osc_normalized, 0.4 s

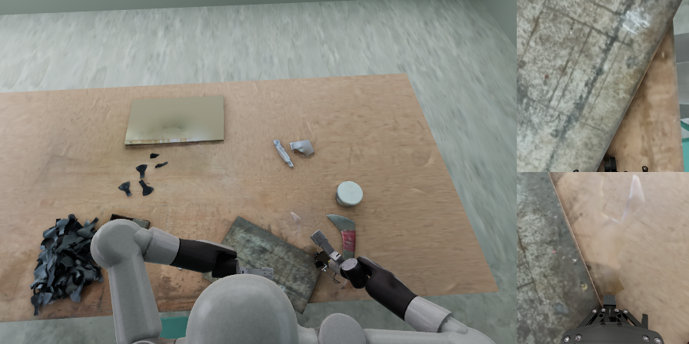R 297 -292 16, 44 28 -86, 56 -83 1, 0. L 228 50 13, -1 -7 -100, -100 10 0, 0. Camera 80 -37 1216, 46 -3 -89, -7 -100 0

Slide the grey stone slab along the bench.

[-0.126, -0.009, -0.001, 0.007, -0.006, 0.009, 1.00, 0.042, 0.017, -0.002, 0.000, 0.000, 0.000, 1.00]
